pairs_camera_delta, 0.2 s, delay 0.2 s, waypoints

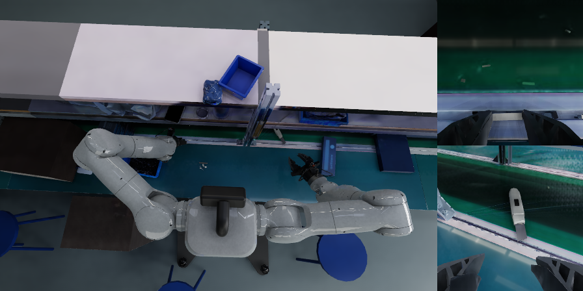R 390 62 1108, -33 -62 72, 93 -36 12, 47. L -239 -33 1216, 2 -17 98, 100 5 -2, 26. Camera 1160, 0 -30 -95

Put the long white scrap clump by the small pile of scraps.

R: position x=+0 y=+0 z=+0 rotation rx=+0.3 ry=-0.2 rz=+0.3 grip=+1 | L: position x=+29 y=+21 z=-35 rotation rx=+0.5 ry=+0.2 rz=-0.1 grip=-26
